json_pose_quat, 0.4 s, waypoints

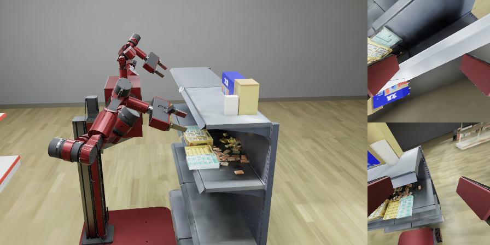R 261 -490 351, 92 2 -40, -11 -95 -30, 92. L 259 497 371, 77 1 -64, 29 88 37, 92. Camera 82 -1767 818, 13 93 -34, 99 -14 0
{"right": {"position": [0.261, -0.490, 0.351], "rotation": [0.095, -0.826, 0.130, -0.540], "gripper": 0.092}, "left": {"position": [0.259, 0.497, 0.371], "rotation": [0.412, 0.217, 0.879, 0.106], "gripper": 0.092}}

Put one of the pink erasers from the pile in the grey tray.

{"right": {"position": [0.276, -0.512, 0.334], "rotation": [0.061, -0.830, 0.122, -0.541]}, "left": {"position": [0.259, 0.499, 0.373]}}
